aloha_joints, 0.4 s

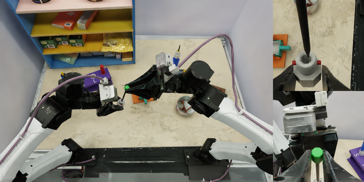R joints 52 64 66 9 -40 3, 132 42 437, -3 99 15, 100 3 6, 12. L joints -39 47 60 -39 37 22, 140 79 303, 19 -92 -35, -98 -17 -9, 28. Camera -165 22 949, 49 0 -87, -1 -100 0
[-0.683, 0.821, 1.041, -0.674, 0.640, 0.387, 0.33, 0.900, 1.116, 1.159, 0.149, -0.696, 0.052, 0.14]

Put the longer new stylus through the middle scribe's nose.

[-0.683, 0.821, 1.041, -0.674, 0.640, 0.387, 0.00, 0.887, 1.115, 1.141, 0.171, -0.709, 0.056, 0.00]
